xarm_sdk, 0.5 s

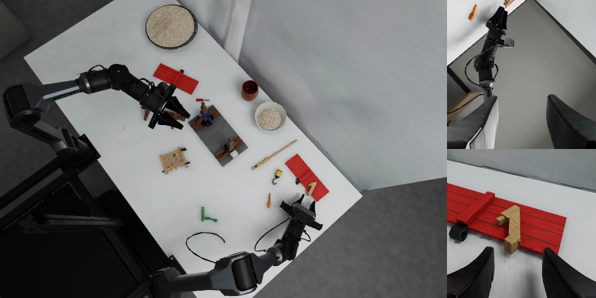R 559 -412 29, 87 28 -41, 31 -95 3, 40. L 360 48 295, 35 -89 -29, 74 7 67, 39. Camera 259 -277 1132, 16 20 -97, 77 -64 0
right.set_servo_cartesian([559.3, -411.8, 29.3, 176.3, -66.0, 21.7])
right.set_gripper_position(340)
left.set_servo_cartesian([359.9, 48.3, 295.0, 113.1, 42.9, 37.6])
left.set_gripper_position(336)

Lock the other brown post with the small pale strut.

right.set_servo_cartesian([560.2, -408.9, 32.0, 176.4, -66.6, 22.2])
right.set_gripper_position(342)
left.set_servo_cartesian([360.5, 48.2, 295.6, 113.0, 42.9, 37.5])
left.set_gripper_position(330)
